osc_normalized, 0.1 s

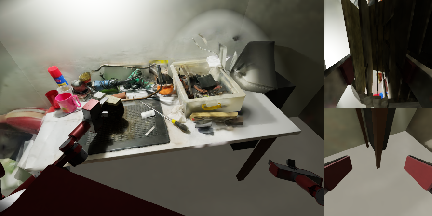R 632 -417 -88, 75 1 -66, 3 -100 1, 92. L 584 519 130, 100 3 -5, -6 13 -99, 54. Base. Head 18 42. Camera 87 16 672, 69 25 -68, 32 -95 -3

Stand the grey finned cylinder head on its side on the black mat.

[0.000, 0.000, 0.000, 0.000, 0.000, 0.000, -0.99, -0.009, 0.002, -0.001, 0.002, -0.002, -0.006, 0.71, 0.000, 0.000, 0.000, 0.000, 0.000]
